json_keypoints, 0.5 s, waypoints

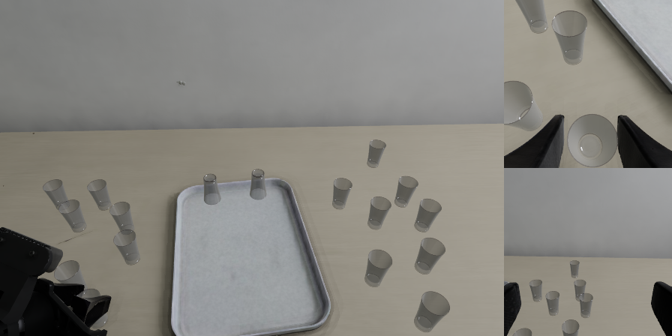R 188 -304 230, 100 -1 -7, -1 -100 3, 100. L 247 200 53, 67 -27 -69, -37 -93 0, 38. Camera 6 -21 462, 78 1 -63, 0 -100 -2
{"right": {"points": [68.1, -302.5, 238.1, 188.5, -244.2, 228.4, 187.1, -364.0, 231.6]}, "left": {"points": [166.6, 233.2, 135.5, 236.1, 173.4, 52.9, 257.9, 227.5, 52.6]}}

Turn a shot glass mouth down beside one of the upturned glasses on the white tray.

{"right": {"points": [68.1, -302.5, 238.2, 188.5, -244.3, 228.6, 187.1, -364.0, 231.8]}, "left": {"points": [165.1, 233.2, 132.7, 236.2, 176.0, 50.5, 256.1, 224.4, 50.7]}}
